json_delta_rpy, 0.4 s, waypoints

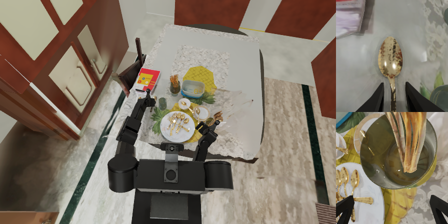R 373 -239 119, 60 -3 -80, -52 -78 -36, 99. L 645 149 17, 52 -36 -78, -17 -93 31, 27. Camera -132 13 1248, 49 1 -87, 4 -100 1

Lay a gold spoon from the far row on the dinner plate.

{"left": {"position": {"x": 0.3, "y": 0.8, "z": -2.5}, "rotation": {"roll": 1.0, "pitch": 0.2, "yaw": -0.1}, "grip": 0.28}}
